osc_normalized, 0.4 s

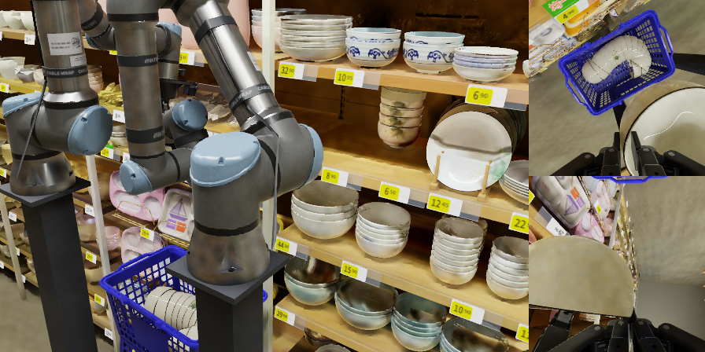R 251 212 66, 23 86 -45, -97 18 -15, 4. L 344 251 57, -24 -3 -97, -50 -85 15, 16. Camera -569 -807 485, 75 55 -38, 59 -80 0

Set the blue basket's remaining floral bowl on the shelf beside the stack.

[0.000, 0.000, 0.001, 0.000, 0.000, 0.000, 1.00, 0.038, 0.004, 0.160, 0.001, -0.004, 0.000, 0.35]
